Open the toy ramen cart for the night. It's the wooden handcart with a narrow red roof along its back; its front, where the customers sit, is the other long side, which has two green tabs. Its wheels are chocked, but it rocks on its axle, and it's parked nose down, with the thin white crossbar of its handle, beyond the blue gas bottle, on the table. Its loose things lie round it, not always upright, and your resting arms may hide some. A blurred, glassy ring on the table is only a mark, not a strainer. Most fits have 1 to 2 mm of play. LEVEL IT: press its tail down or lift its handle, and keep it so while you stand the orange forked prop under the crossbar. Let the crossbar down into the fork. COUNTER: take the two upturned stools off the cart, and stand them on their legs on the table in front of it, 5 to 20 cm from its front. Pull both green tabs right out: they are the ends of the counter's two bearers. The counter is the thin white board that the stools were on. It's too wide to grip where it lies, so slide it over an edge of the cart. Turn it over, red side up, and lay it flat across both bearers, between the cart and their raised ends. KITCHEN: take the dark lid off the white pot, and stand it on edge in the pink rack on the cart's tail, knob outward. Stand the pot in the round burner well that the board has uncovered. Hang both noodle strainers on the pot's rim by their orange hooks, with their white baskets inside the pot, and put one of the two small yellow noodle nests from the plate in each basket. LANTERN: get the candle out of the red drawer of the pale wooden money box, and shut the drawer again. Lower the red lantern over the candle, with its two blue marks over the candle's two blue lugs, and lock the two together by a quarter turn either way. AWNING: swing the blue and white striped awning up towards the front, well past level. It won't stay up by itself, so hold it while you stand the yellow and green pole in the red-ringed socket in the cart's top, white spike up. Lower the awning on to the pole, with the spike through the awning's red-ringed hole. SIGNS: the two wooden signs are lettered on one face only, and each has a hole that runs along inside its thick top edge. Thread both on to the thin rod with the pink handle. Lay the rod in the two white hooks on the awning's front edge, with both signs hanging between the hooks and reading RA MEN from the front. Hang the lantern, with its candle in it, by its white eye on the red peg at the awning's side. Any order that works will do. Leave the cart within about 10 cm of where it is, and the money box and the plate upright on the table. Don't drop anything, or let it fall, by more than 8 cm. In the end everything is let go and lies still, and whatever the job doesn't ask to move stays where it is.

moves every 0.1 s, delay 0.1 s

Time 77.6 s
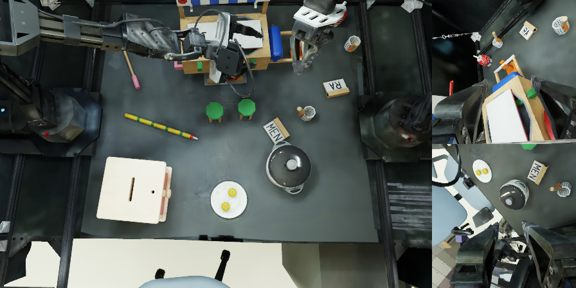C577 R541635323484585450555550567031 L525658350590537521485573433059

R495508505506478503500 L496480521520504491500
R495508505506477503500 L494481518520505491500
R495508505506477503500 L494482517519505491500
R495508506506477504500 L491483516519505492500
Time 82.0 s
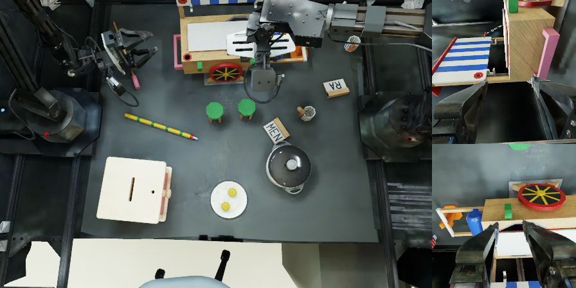C577 R524669346499599514400500495031 L458675364596498527501600502059

R502500499
R502499499
R503497499
R503496498
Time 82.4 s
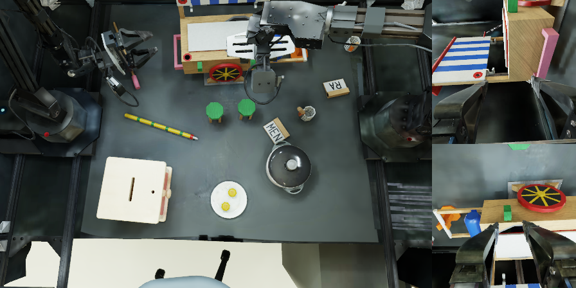C577 R524670346498599515400499494031 L457675364596499527501600502059

R503497498
R503496498
R503496499
R502495499
R501496498
R500497499
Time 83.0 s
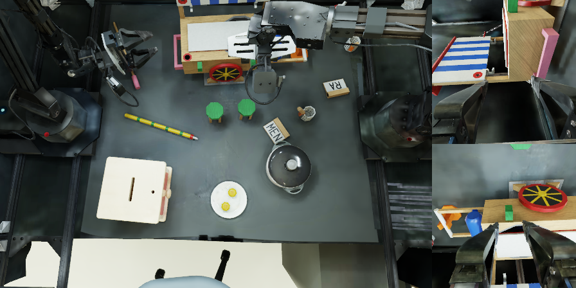C577 R524670346498599515400499494031 L457675364596499527501600502059

hold
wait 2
R500508501
R500515502
R500515503
